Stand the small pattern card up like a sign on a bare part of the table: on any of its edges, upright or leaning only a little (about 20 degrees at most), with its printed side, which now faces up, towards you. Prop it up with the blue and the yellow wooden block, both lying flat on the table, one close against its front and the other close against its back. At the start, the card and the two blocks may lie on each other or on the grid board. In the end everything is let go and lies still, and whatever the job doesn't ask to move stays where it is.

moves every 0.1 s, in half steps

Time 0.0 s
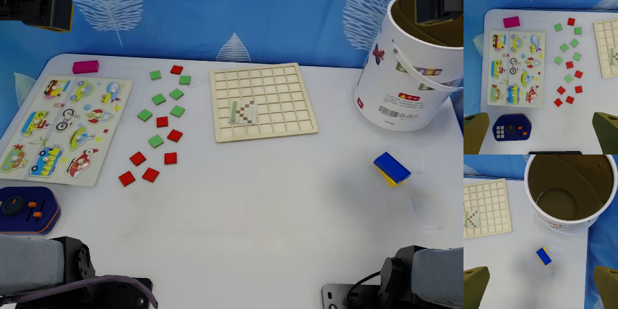C557 R569562340503590545600499495094 L433564344503590544600500494094

R498528488499490498462
R493554476497480499462
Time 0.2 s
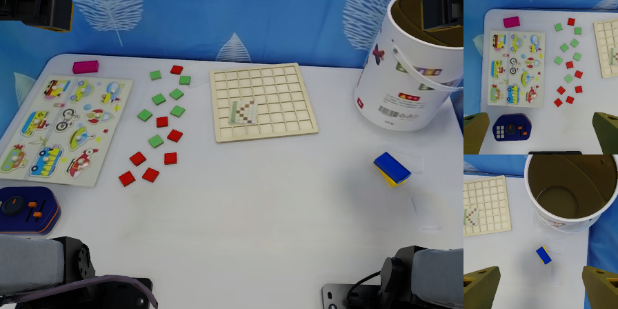C557 R569566339502590543600499497065 L433564344503590544600500494094

R491550475499478498482
R490548474503474501500
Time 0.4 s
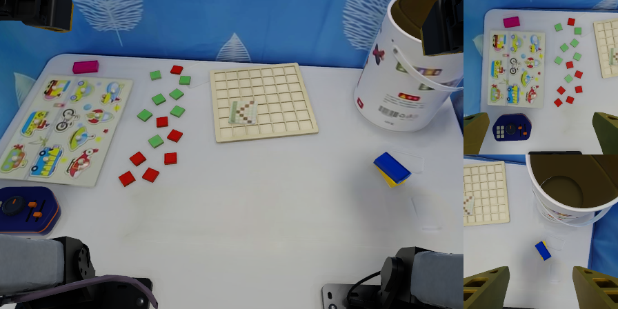C557 R569571336501591540600498502056 L433564344503590544600500494094

R488554475504470500500
R487566468503468501500
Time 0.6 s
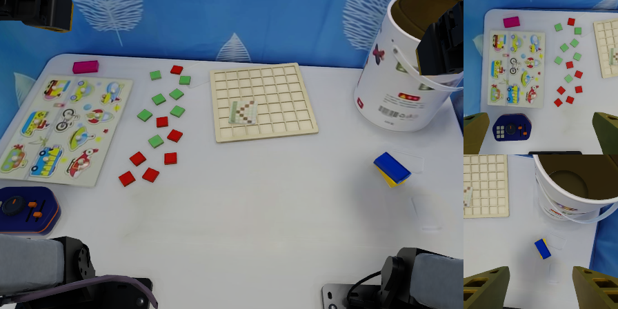C557 R568577334498592540600498509056 L433564344503590544600500494094

R485548478504472502500
R487548485504470502500
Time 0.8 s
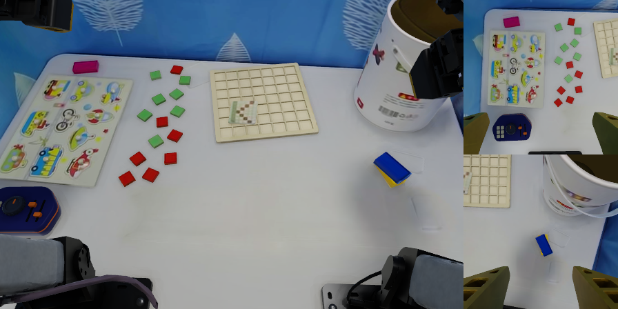C557 R568582331496592538599498515056 L433564344503590544600500494094

R490556490505468502500
R490572487503464501500
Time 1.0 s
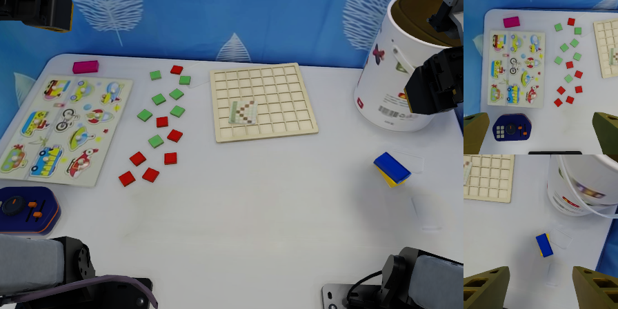C557 R568588330493593537598498522056 L433564344503590544600500494094

R491554492503470501500
R494552501504468502500
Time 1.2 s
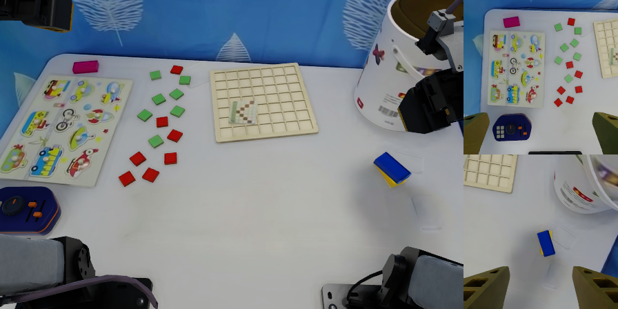C557 R567594329491593535596499529056 L433564344503590544600500494094

R500558512505468502500
R500576512502464503500
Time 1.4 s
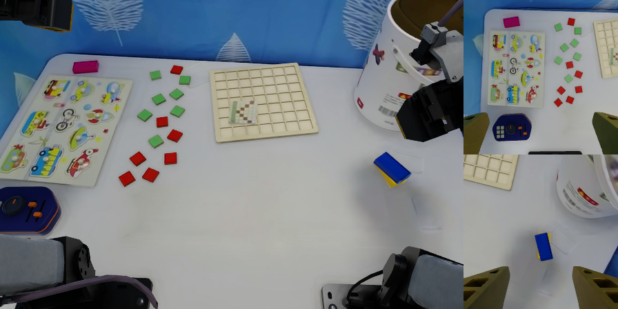C557 R568597330490593536594497534056 L433564344503590544600500494094

R496562509500470504500
R498560508502470503500
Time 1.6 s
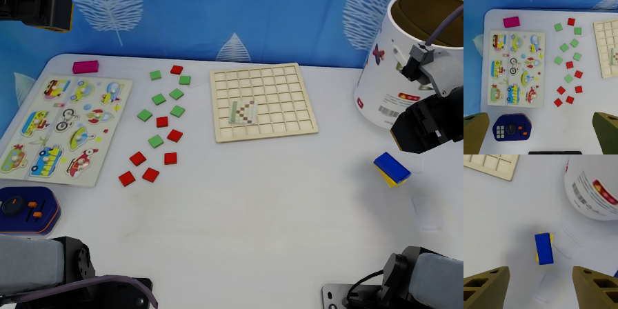C557 R568604330486594533591499541056 L433564344503590544600500494094

R500558512504472502500
R500564509500474504500
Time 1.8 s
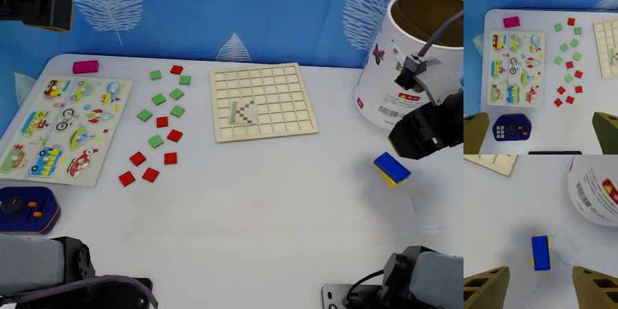C557 R569609331485593532588498547056 L433564344503590544600500494094

R498558505500476504500
R497534506503482505500
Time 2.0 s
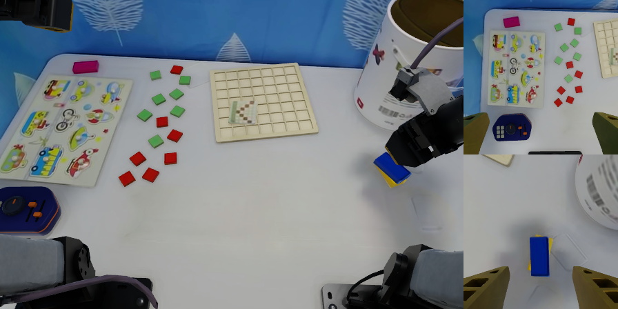C557 R570615331483594529585499553056 L433564344503590544600500494094

R497526502505488504500
R496524500505494504500
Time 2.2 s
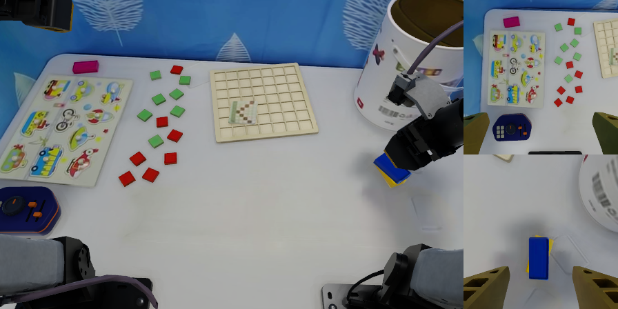C557 R570617331482594530583498555056 L433564344503590544600500494094

R495526496503498505500
R495522496503498505500
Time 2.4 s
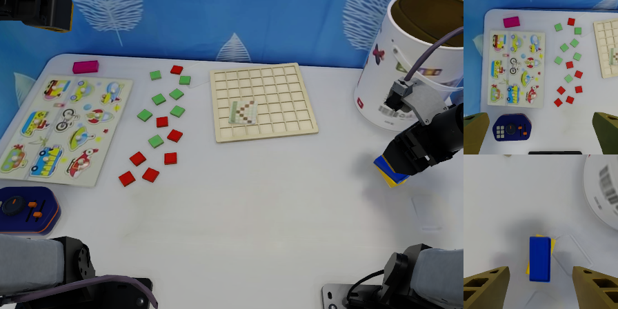C557 R569619331482594529583498556056 L433564344503590544600500494094

R497518499503500505500
R497518499504498507500
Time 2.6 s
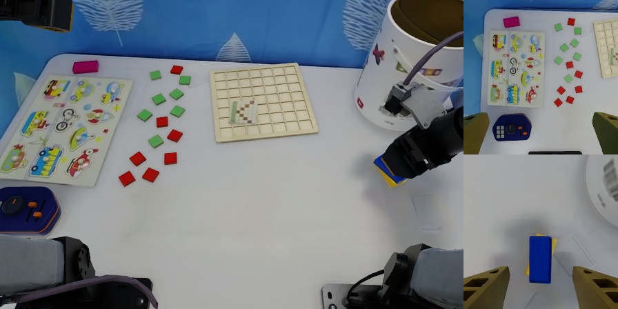C557 R570621330482594529583498556056 L433564344503590544600500494094

R497518499504500507500
R496518498503500505500
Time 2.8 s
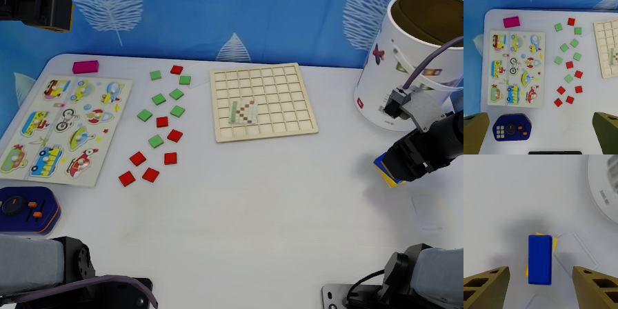C557 R570623330482594530583498556056 L433564344503590544600500494094

R496512500503498505500
R497506502503498505500
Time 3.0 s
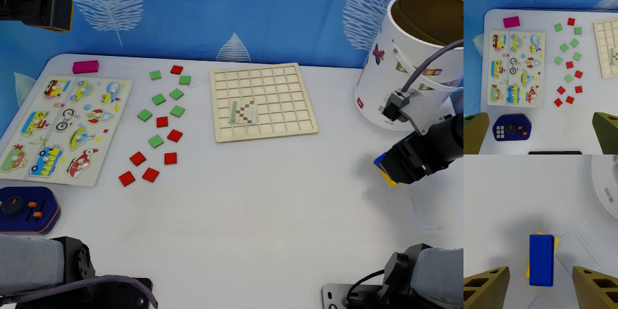C557 R570623329482594529583498556056 L433564344503590544600500494094

R498502504503500505500
R496502505503500505500
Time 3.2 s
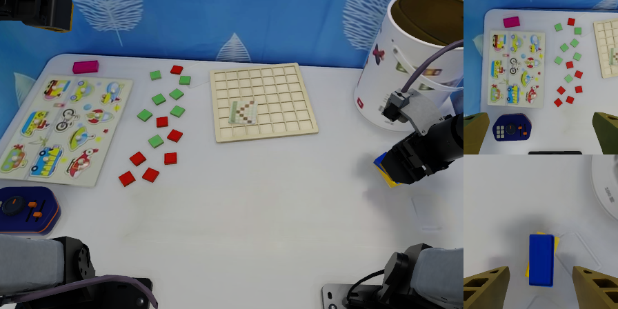C557 R570624329482594529583498556056 L433564344503590544600500494094

R496502505503500505500
R495502503503500505500
